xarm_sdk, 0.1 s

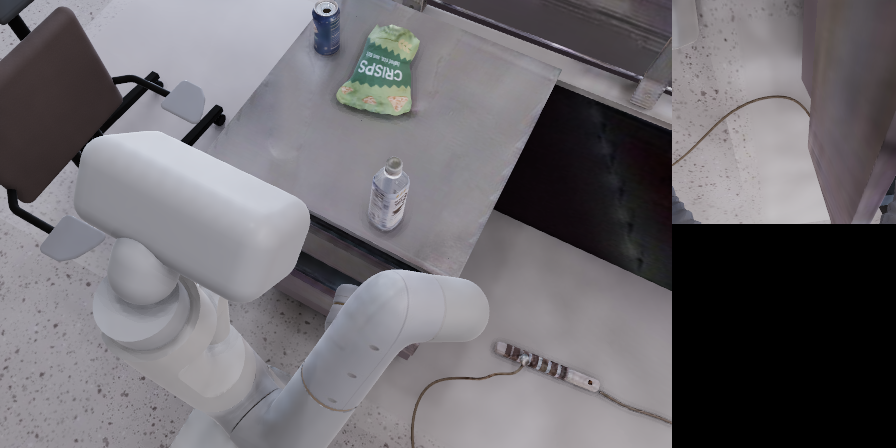R 273 -198 -405, 10 -22 -97, 99 -3 11, 151. Camera -32 -256 970, 37 20 -91, 48 -88 0
arm.set_servo_cartesian([272.8, -198.1, -405.4, 173.4, 12.6, 86.6])
arm.set_gripper_position(700)

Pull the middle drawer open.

arm.set_servo_cartesian([247.7, -198.7, -402.3, 176.4, 13.2, 87.8])
arm.set_gripper_position(690)
